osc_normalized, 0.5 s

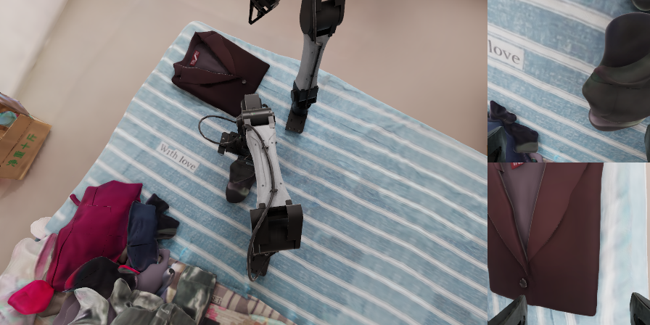R 258 -502 367, 41 31 -86, -22 -88 -42, 69. L 177 20 348, 31 22 -93, -95 -3 -32, 92. Camera 99 181 1073, 6 -20 -98, -96 -29 0

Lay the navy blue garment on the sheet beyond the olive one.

[0.000, 0.000, 0.000, 0.000, 0.000, 0.000, -0.42, 0.677, 0.639, 0.042, -0.140, 0.108, 0.328, -1.00]
